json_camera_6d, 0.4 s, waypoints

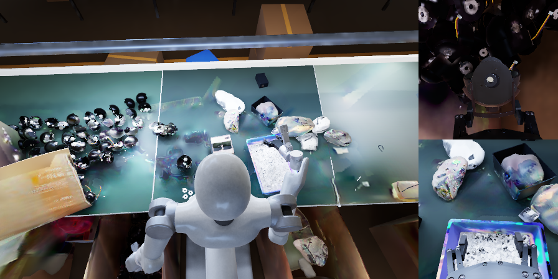R 369 -3 1245, -22 -42 88, 96 -26 11, 71. L -395 836 1355, 1 64 77, 80 -47 37, 59. Camera 1288, -1 -47 -89
{"right": {"position": [0.369, -0.003, 1.245], "rotation": [-0.186, -0.871, -0.456, 0.958, -0.263, 0.111], "gripper": 0.071}, "left": {"position": [-0.395, 0.836, 1.355], "rotation": [-0.598, -0.615, 0.514, 0.802, -0.465, 0.375], "gripper": 0.059}}

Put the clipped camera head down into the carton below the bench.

{"right": {"position": [0.369, -0.003, 1.245], "rotation": [-0.186, -0.871, -0.456, 0.958, -0.263, 0.111], "gripper": 0.071}, "left": {"position": [-0.394, 0.838, 1.354], "rotation": [-0.601, -0.612, 0.515, 0.799, -0.468, 0.376], "gripper": 0.023}}
